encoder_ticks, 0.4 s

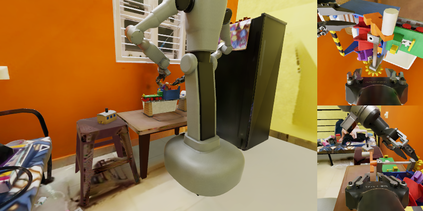R joints -38 44 -54 85 29 17 -28, 291 13 297, 4 91 -42, 100 -5 -1, 20. L joints 44 -40 51 -107 91 17 36, 422 69 309, 68 -36 -64, 4 88 -46, 68. Camera -814 885 450, 81 -53 -25, -54 -84 1
1620,2544,1437,3021,2380,2238,1724,20,2547,1591,2633,827,3081,2238,2454,68

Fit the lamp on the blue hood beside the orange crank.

1623,2506,1440,3042,2390,2250,1707,20,2554,1616,2635,792,3088,2247,2467,68
